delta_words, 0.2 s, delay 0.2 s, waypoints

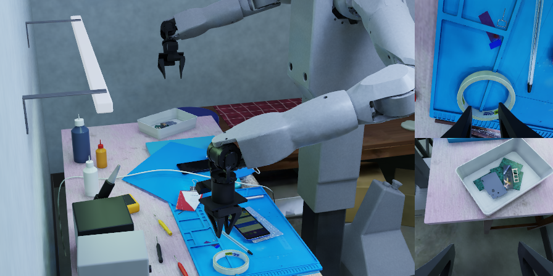R -141 727 2381, 12 73 -68, -98 0 -18, 63. L 39 805 1307, 0 100 -4, 86 2 51, 27. Camera 888, 0 39 92, 100 0 0

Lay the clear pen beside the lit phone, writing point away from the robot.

R left 1 up 1 tipaway 0 open 1 L right 22 down 6 away 52 tipnear 1 ccw 3 tipright 2 open 1
